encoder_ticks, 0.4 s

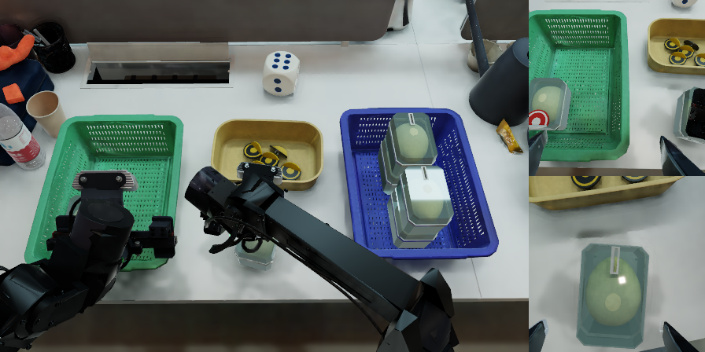R joints 53 124 117 -71 21 61, 334 30 132, 38 -6 -92, -17 -98 0, 88. L joints -34 58 66 -54 -26 -24, 278 215 263, 73 1 -68, 2 -100 0, 88. Camera -1 4 872, 51 1 -86, 2 -100 0
2656,3454,3381,1239,2290,2738,88,1663,2712,2804,1436,1752,1777,88

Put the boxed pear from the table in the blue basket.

2663,3462,3386,1217,2314,2780,88,1663,2712,2804,1437,1752,1777,88
